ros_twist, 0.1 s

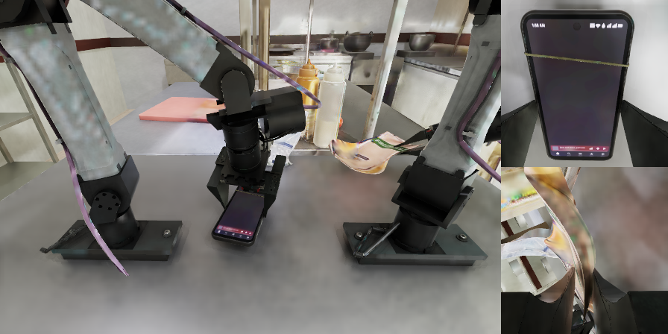R 245 -350 68, 67 49 -56, -47 -31 -83, 15. L 69 32 27, 31 -7 -95, -25 -97 -1, 81. Camera -318 4 339, 86 4 -50, 3 -100 -2

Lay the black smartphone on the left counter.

right_twist: {linear: {x: -0.035, y: -0.065, z: 0.091}, angular: {x: -0.09, y: 0.30, z: -0.61}}
right_gripper: {position: 0.000}
left_twist: {linear: {x: 0.098, y: 0.105, z: 0.011}, angular: {x: 0.00, y: 0.01, z: 0.13}}
left_gripper: {position: 0.040}
